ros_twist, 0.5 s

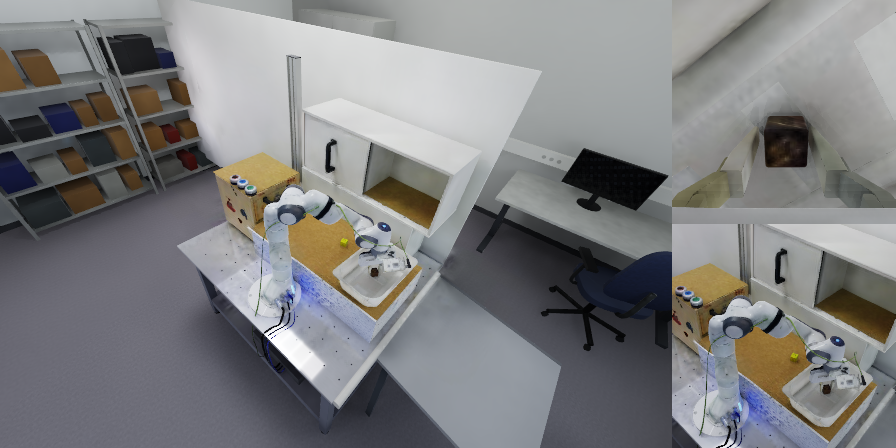R 334 -395 24, 0 0 -100, 83 -56 0, 49. Camera -615 -879 1257, 58 48 -66, 67 -74 6

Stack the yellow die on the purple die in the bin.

twist: {linear: {x: 0.009, y: 0.044, z: 0.166}, angular: {x: 0.00, y: 0.01, z: -0.13}}
gripper: {position: 0.067}
